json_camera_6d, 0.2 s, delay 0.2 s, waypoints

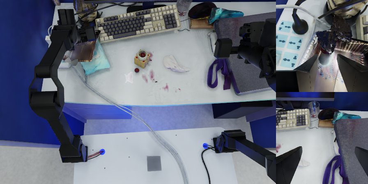R 340 -179 647, -6 -52 85, 100 -6 4, 86. L -291 -266 870, -14 -32 94, 98 -20 8, 30. Camera 835, 0 -31 -95
{"right": {"position": [0.340, -0.179, 0.647], "rotation": [-0.032, -0.852, -0.522, 0.997, -0.061, 0.038], "gripper": 0.086}, "left": {"position": [-0.291, -0.266, 0.870], "rotation": [-0.165, -0.925, -0.342, 0.976, -0.203, 0.078], "gripper": 0.030}}

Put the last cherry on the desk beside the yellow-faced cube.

{"right": {"position": [0.340, -0.179, 0.647], "rotation": [-0.033, -0.852, -0.523, 0.997, -0.062, 0.038], "gripper": 0.086}, "left": {"position": [-0.291, -0.274, 0.893], "rotation": [-0.171, -0.924, -0.341, 0.974, -0.212, 0.085], "gripper": 0.030}}
